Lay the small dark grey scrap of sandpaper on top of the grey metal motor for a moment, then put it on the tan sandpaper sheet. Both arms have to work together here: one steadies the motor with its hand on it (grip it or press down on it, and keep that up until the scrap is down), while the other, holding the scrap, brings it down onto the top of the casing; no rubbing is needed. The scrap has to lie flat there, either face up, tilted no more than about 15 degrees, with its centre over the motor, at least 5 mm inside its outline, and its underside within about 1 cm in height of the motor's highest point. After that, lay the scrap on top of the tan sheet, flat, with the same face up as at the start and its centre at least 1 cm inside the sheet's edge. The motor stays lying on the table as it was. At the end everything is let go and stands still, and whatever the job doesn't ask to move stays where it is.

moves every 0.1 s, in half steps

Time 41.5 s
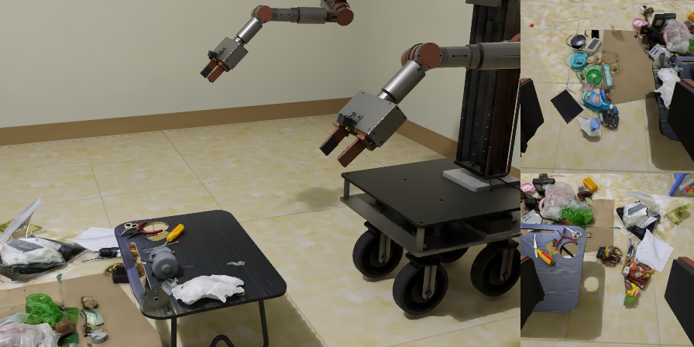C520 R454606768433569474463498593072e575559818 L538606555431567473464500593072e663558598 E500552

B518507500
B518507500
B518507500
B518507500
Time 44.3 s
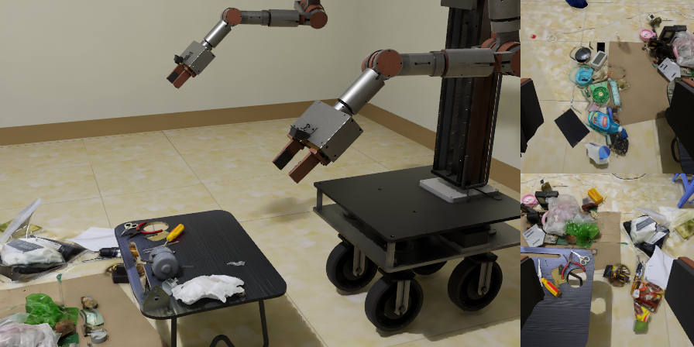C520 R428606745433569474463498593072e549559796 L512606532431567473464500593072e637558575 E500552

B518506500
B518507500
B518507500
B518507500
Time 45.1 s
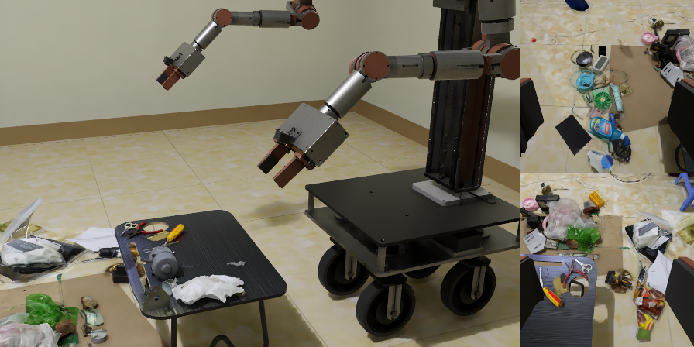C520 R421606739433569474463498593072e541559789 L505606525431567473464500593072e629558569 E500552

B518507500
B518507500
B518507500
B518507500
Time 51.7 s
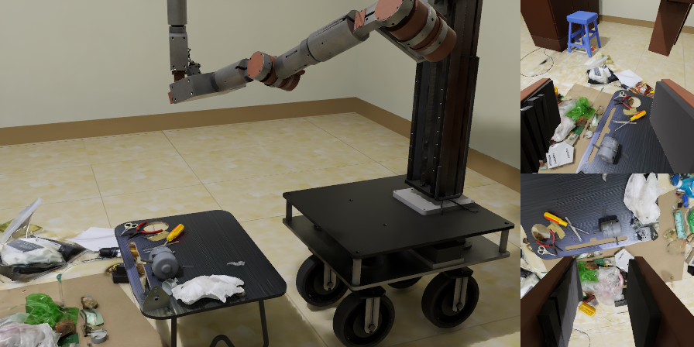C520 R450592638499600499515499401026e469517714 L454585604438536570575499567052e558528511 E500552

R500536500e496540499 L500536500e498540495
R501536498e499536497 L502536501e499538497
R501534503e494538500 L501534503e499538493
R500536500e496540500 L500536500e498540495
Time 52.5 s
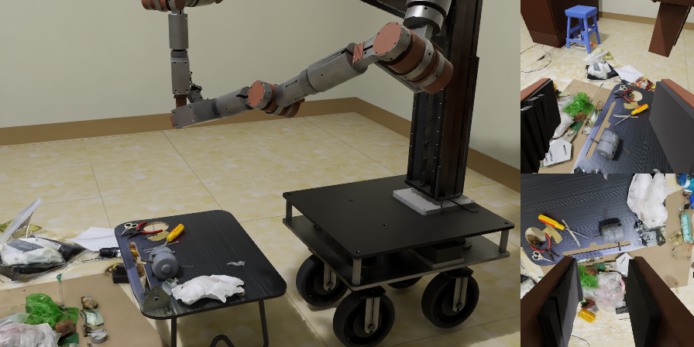C520 R450607639499600500515500401026e469531714 L454599603438536570575500567052e559542511 E500552

R502534501e494540500 L500532500e497540492
R500538500e494542498 L500536500e497542492
R498536499e496538499 L499536502e498540495
R498536499e499536497 L498536499e499536497
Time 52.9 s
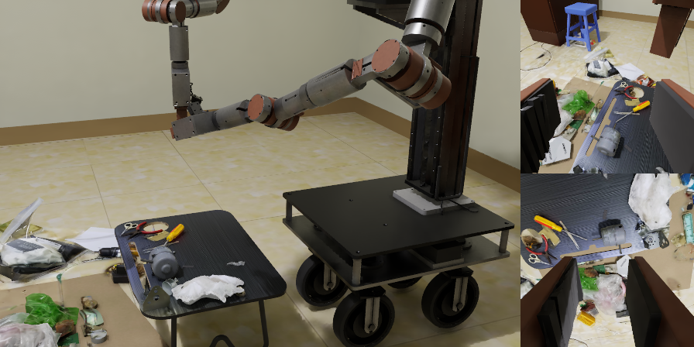C520 R450614639499600500515500401026e469538714 L454606603438536570575500567052e558549511 E500552

R501532503e494538500 L500532500e497536492
R500536500e494540500 L500534500e498540493
R498536499e499538497 L500536500e499538497
R499534502e494540500 L500534500e497538492
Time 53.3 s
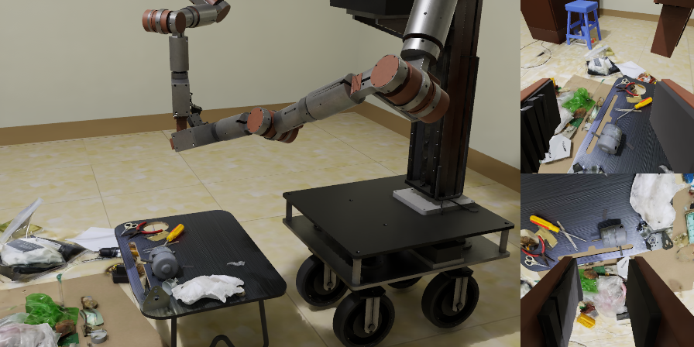C520 R449620639499600500515500401026e469544714 L454612603438536569574500567052e558555511 E500552

R501536498e494542500 L500536500e497542492
R500536500e496538499 L502536501e500540496
R498536499e499536497 L500534500e499536497
R502534501e496538499 L498532499e496536494
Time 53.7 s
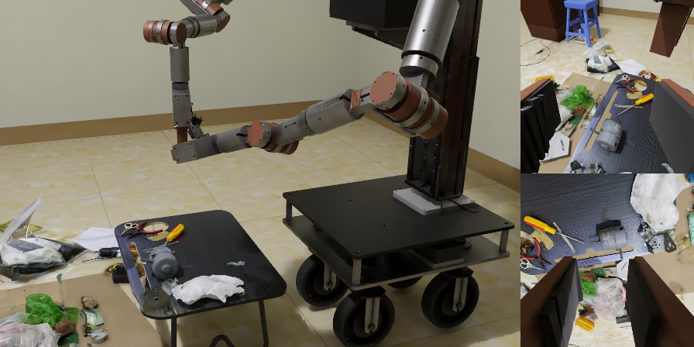C520 R450627638499600500515500401026e469552714 L454620604438536570575499567052e558563511 E500552

R500536500e496540499 L498536499e498540495
R501536498e499536497 L499534502e499538497
R501534503e494538500 L501532503e498538493
R498534499e494540500 L500536500e498540493
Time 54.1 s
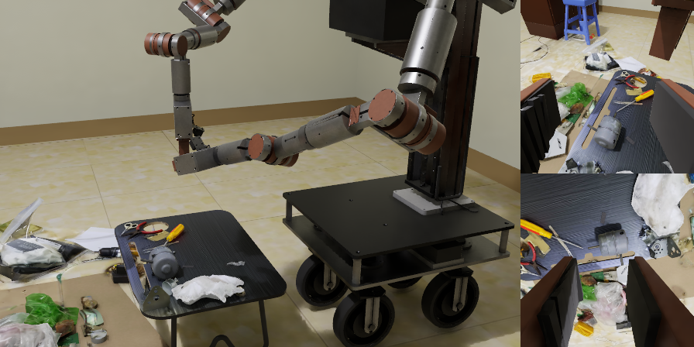C520 R450635638500600500515500401026e469560714 L455627604438536570575499567052e558571511 E500552

R498536499e499538497 L500536500e500538496
R498536499e501536498 L500534500e499536497
R502534501e496538500 L498532499e498536495
R500536500e494540500 L500536500e498540495
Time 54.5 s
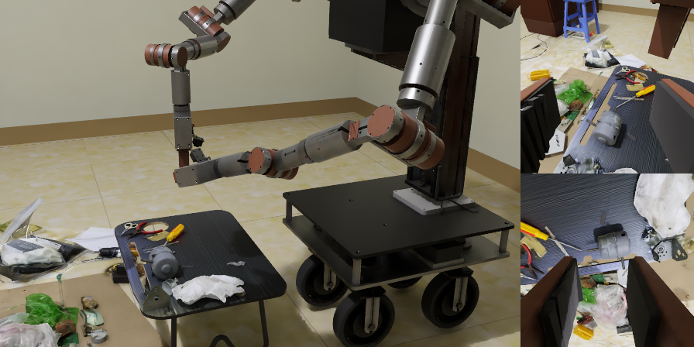C520 R450641638500600500515500401026e469566714 L455633604438536570575499567052e558577511 E500552

R500536500e498536499 L501536503e499538497
R502534501e494538500 L500532500e498538493
R500536500e494542500 L500536500e498540493
R500534500e499538497 L499536502e497538497
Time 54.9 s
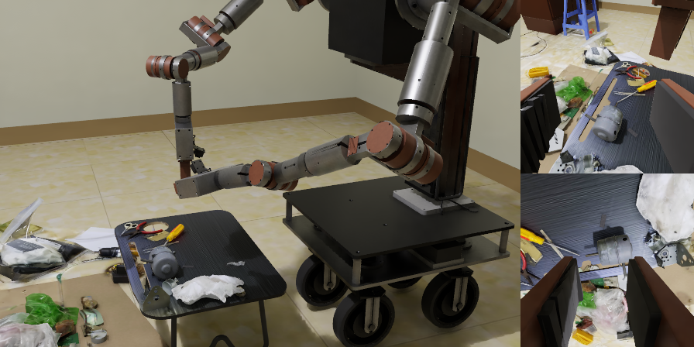C520 R450649639500600500515500401026e469574714 L455641604438536570575499566051e558585511 E500552

R498534499e499536497 L500534500e499536497
R503534499e496538499 L500532500e498538493
R500536500e496540499 L500536500e498540495
R498536499e498536499 L499536502e499538497
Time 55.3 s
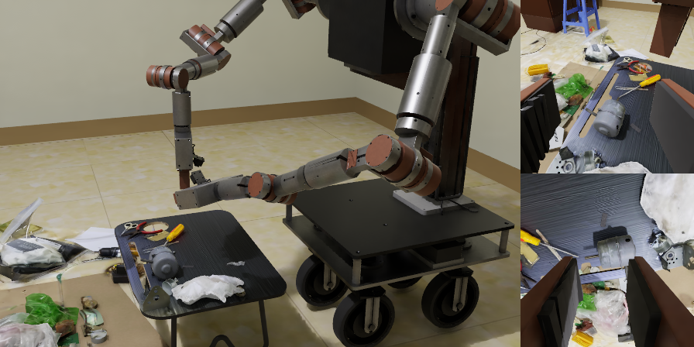C520 R450655639499600500515500401026e469580714 L454648603438536570575500567051e558591511 E500552

R502534501e494538500 L500534500e498538493
R500536500e494542500 L500536500e498540493
R501536498e499538497 L500536500e500538496
R498536499e499536497 L500534500e499536497
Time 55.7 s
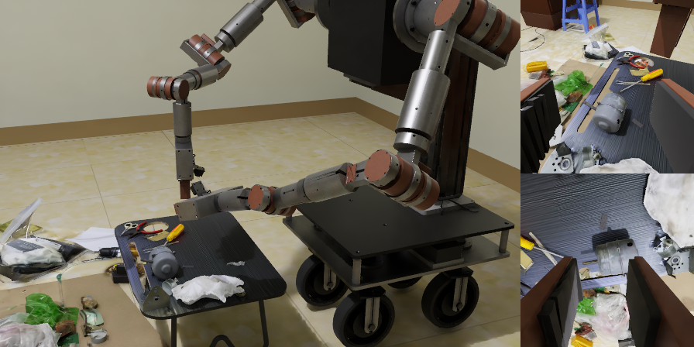C520 R449662639499600500515500401026e469587714 L454655603438536570575500567051e558598511 E500552

R502534501e496538500 L500532500e498536493
R500536500e496540499 L500536500e498540493
R498536499e498538499 L500536500e499538497
R501534503e494538500 L502534501e498538493
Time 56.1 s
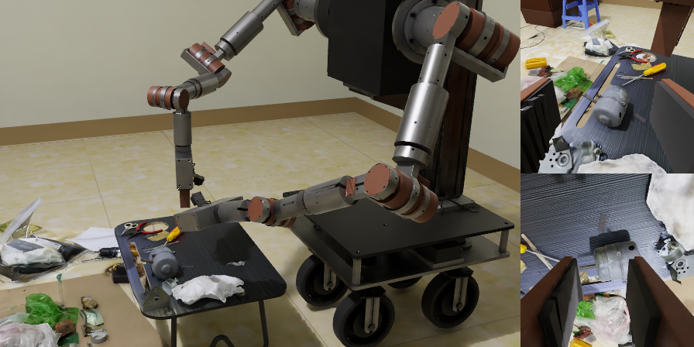C520 R450669638499600500515500401026e469594714 L454662603438536570575500567051e558605511 E500552

R500536500e494542500 L500536500e497540492
R498536499e496538499 L499534502e497538497
R498536499e499536497 L500534500e501536498
R502532501e496538499 L500534500e498538495
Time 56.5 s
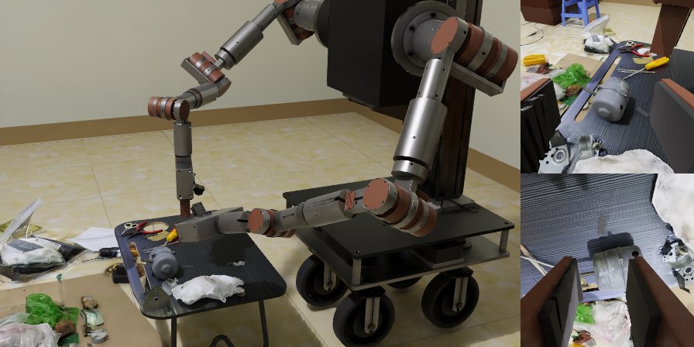C520 R449676638499600500515500401026e469601714 L454669603438536570575500567051e558612511 E500552

R500534500e496540499 L499536502e498540495
R500536500e498536499 L500536500e499538497
R502534501e494538500 L500532500e498538493
R500536500e494540498 L500534500e498540493
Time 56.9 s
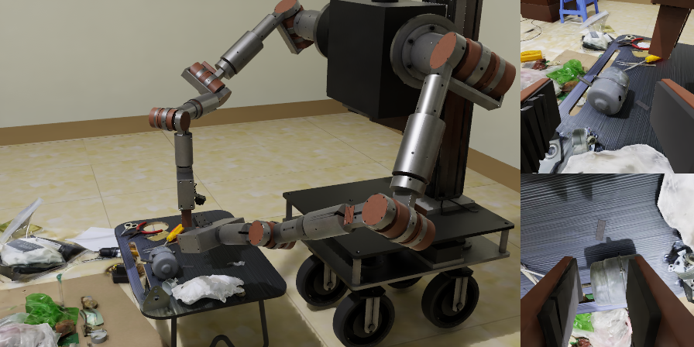C520 R450684639500600500515500401026e469608714 L454676604438536570575499566051e558619511 E500552

R500524500e498526499 L500524500e499526497
R502510501e494516500 L500510500e497514492
R496508499e497510497 L500506500e498510495
R498504499e499506497 L499504502e499506497
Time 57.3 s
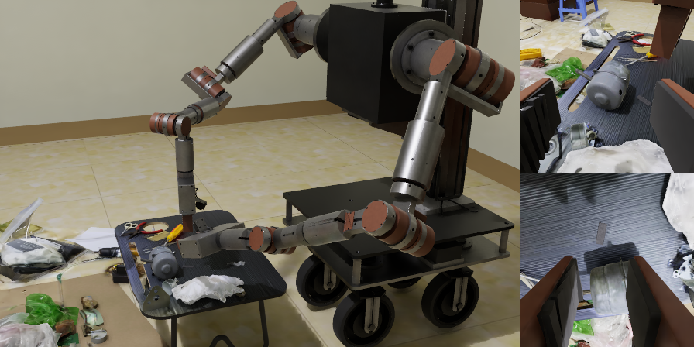C520 R450686639500600500515500401026e469611714 L455679604438536570575499566051e558622511 E500552

R500506500e498508499 L499506502e499508497
R500506500e496508499 L500506500e500508496
R500506500e496508499 L500504500e498508493
R500506500e494510500 L500504500e498510493
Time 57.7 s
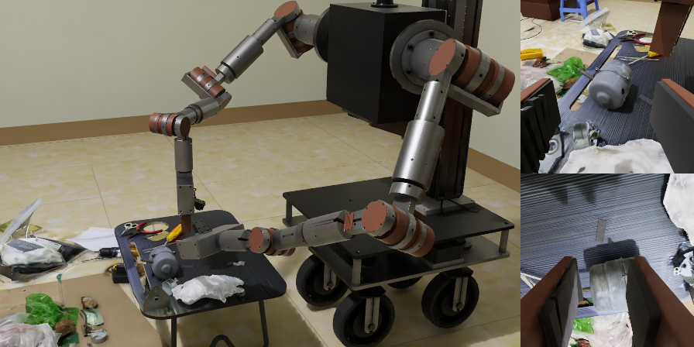C520 R449687638499600500515500401026e469611714 L454679603438536570575500566051e558622511 E500552

R502506501e494512500 L500506500e498512493
R500504500e494512500 L500506500e497512490
R500506500e492512499 L500504500e496512490
R499508497e497510497 L501508503e499510497
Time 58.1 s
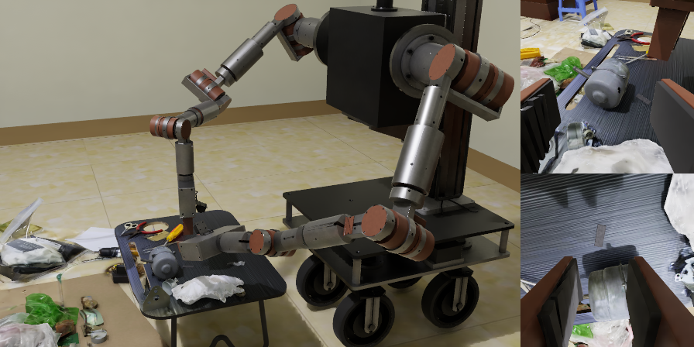C520 R450689639500600500515500401026e469613714 L455681604438536570575499566051e558624511 E500552

R500504500e499506497 L500506500e499506497
R500506500e499506497 L500504500e499506497
R500506500e498508499 L500504500e500508496
Re496506499 Le498508495
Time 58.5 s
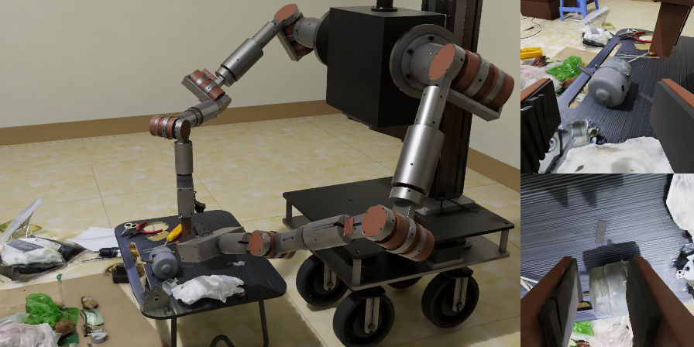C520 R449689639499600500515500401026e469613714 L454681603438536570575500567051e558624511 E500552

Re496506499 Le498506495
Re496506499 Le498504495
Re494504498 Le496504494
Re494504498 Le498506495
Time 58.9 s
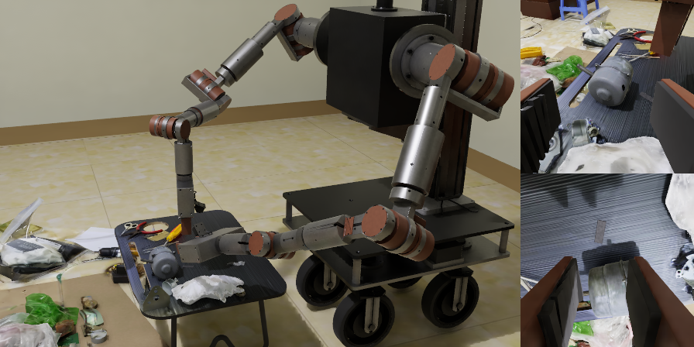C520 R449688638499600500515500401026e469613714 L454681603438536570575500567051e558624511 E500552

hold
hold
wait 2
R499514502500504500500
R501528503500508500500
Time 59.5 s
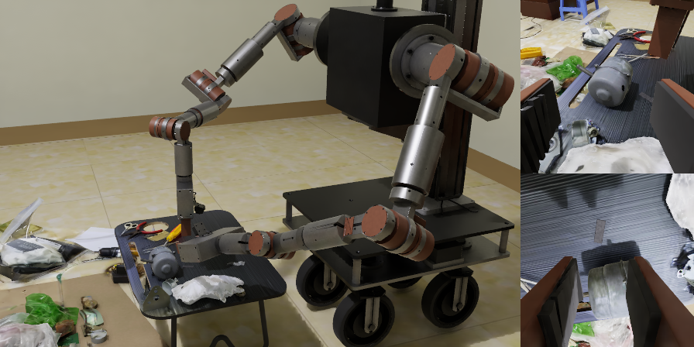C520 R449690638499600499513500401026e469614714 L454681603438536570575500567051e558624511 E500552

R504558506503516499500
R505582509503522499500
R507574509500518500500
R505560509500516500500
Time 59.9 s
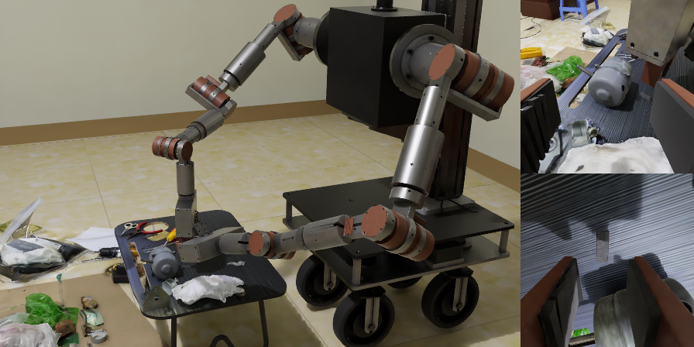C520 R449705640499600500499500400026e473618713 L454681603438536570575500567051e558624511 E500552

R505540504501508498500
R504522501
R500510500
hold
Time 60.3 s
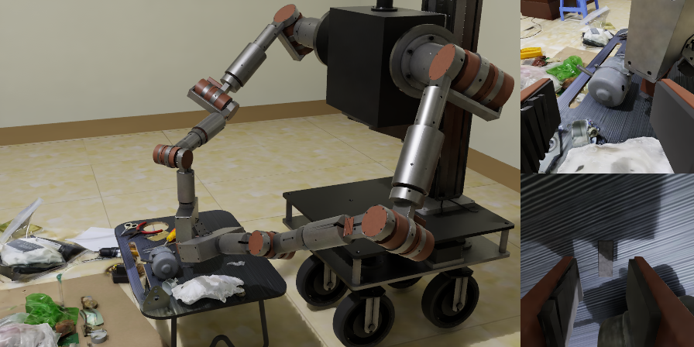C520 R450710640500600500497500400026e475618712 L454681603438536570575500567051e558624511 E500552

hold
hold
R500508500
R499518497
R499528497500502500500
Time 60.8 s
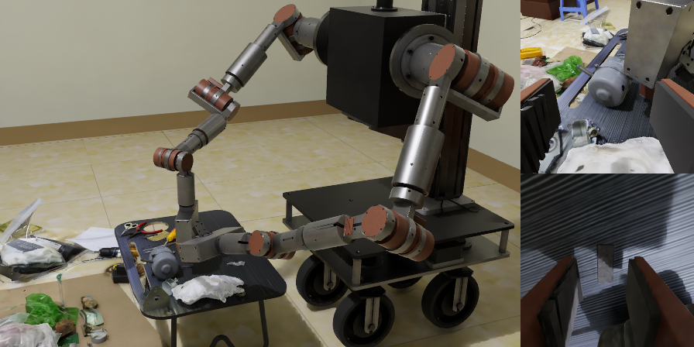C520 R450713640500600500497500400026e476618710 L454681603438536570575500567051e558624511 E500552

R499532497
R501522498
R503512499
R500510500
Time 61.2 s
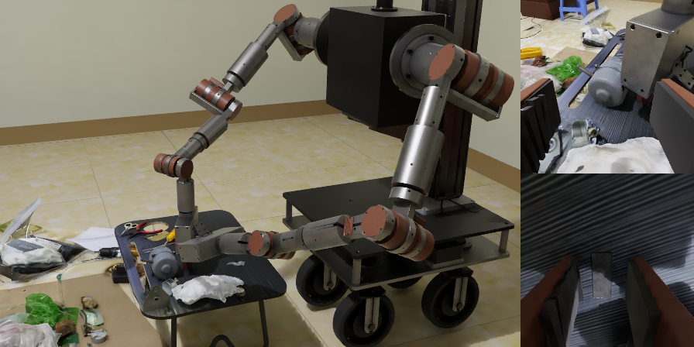C520 R450716640500600500497500400026e477617708 L454681603438536570575500566051e558624511 E500552

R498510499
R500504500499502502483
R500504500499502502483
R501504503500500500495
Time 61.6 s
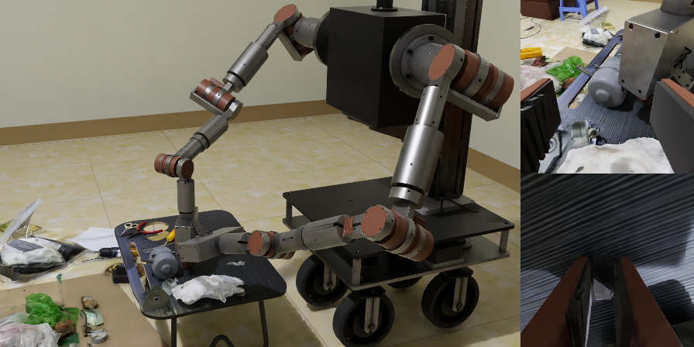C520 R449716639499600499496499400011e478617707 L454681603438536570575500566051e558624511 E500552

R505508504
hold
hold
R499502502502500501505
hold
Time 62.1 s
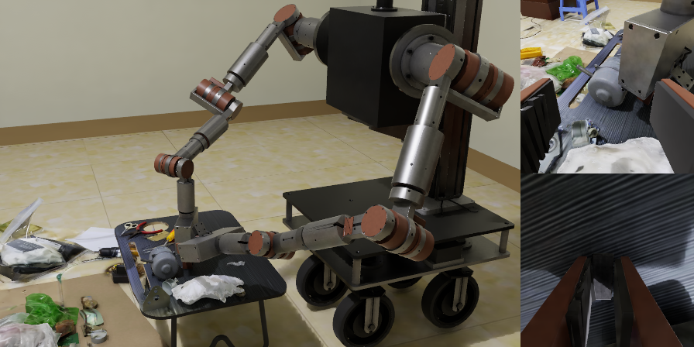C520 R449716639499600499496499400011e478617707 L454681603438536570575500566051e558624511 E500552

hold
hold
hold
R502488501
R504474501
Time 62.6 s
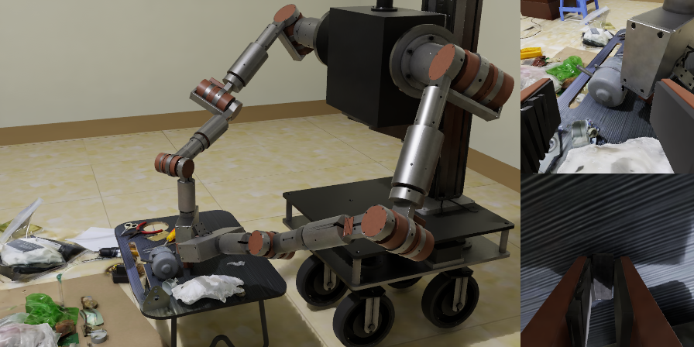C520 R450715639499600500496500400011e477617709 L454681603438536570575500566051e558624511 E500552

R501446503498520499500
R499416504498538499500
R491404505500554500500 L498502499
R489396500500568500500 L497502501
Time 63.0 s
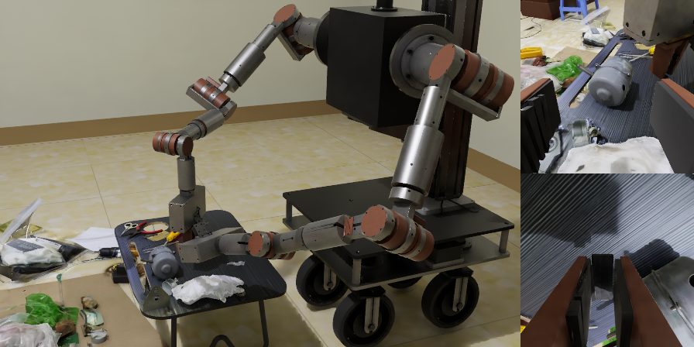C520 R451700641500600501468501405011e473619714 L454681603438536570575500567051e558625511 E500552

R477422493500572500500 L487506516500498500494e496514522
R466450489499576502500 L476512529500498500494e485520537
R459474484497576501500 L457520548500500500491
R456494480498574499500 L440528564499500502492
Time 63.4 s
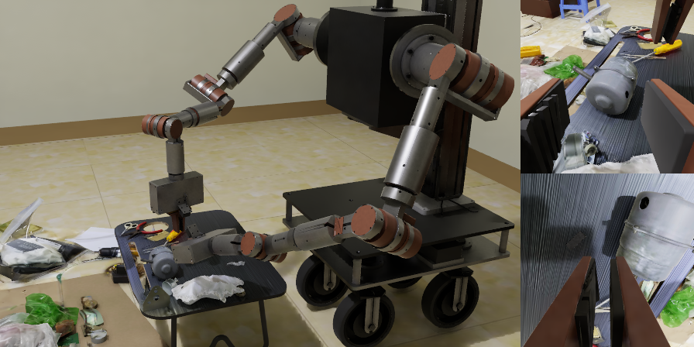C520 R443688639500600500416500445007e471614712 L448686610437537569574500567040e554627519 E500552

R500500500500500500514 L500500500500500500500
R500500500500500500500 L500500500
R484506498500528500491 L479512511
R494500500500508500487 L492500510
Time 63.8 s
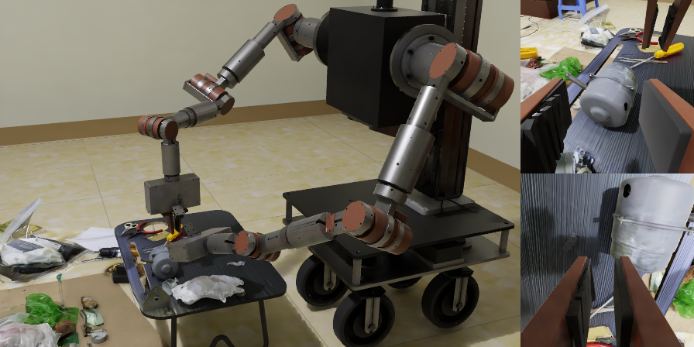C520 R441689639500600501412500452010e471613710 L446686613438537569574499567039e551628524 E500552

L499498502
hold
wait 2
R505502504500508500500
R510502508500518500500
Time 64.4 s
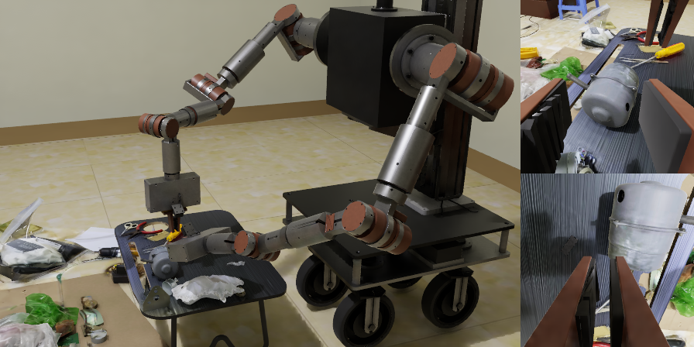C520 R441687638499600499410499456007e472614710 L446686613438537569574500567039e551628524 E500552

R521506517500536500509
R528510526500554500509
R530518527500566500510
R528522526500572500508
